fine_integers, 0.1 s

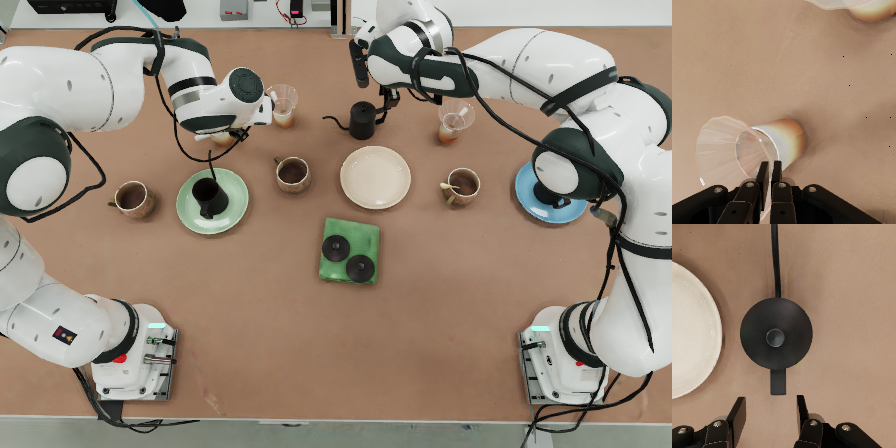R 609 -107 132, 0 0 -100, 98 19 0, 46. L 539 337 103, 31 39 -87, -55 -67 -50, 8. Camera -92 12 1041, 35 1 -94, 1 -100 -1
60862,-10671,13226,19995,24188,-48,4621,53850,33710,10304,-24872,8811,-2336,788

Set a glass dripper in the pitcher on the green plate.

61061,-10803,9173,20001,24181,7,4584,53861,33711,10337,-24879,8828,-2319,0
